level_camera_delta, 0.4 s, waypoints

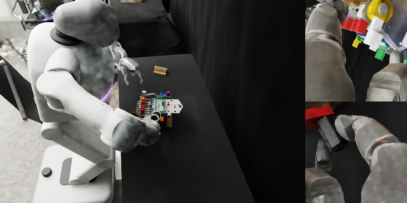R -28 997 732, 29 44 85, 86 -50 -3, 14, tips -42 -84 194, -41 -105 195, -24 -78 97, -5 -82 91, 16 -87 80. L -110 927 1031, 16 77 -62, 98 -17 5, 67, tips -54 57 200, -52 136 200, -25 77 99, -5 79 94, 14 83 85. Camera 1058, 0 73 69, 100 0 0

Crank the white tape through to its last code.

R504484501500500500486t500500500i500500500l500500500 L500500500500500500502t500500500i500499500
